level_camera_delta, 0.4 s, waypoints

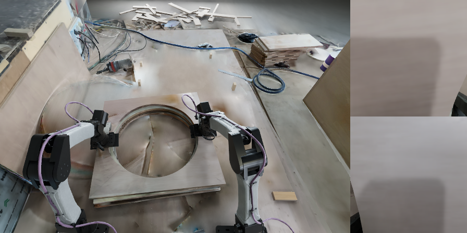R 152 835 568, -6 94 32, 99 2 13, 79. L -330 843 501, -1 97 25, 99 -2 14, 80. Camera 886, 1 77 64, 100 -2 0

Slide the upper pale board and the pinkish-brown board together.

R504510488491501500510 L497505479489501498509
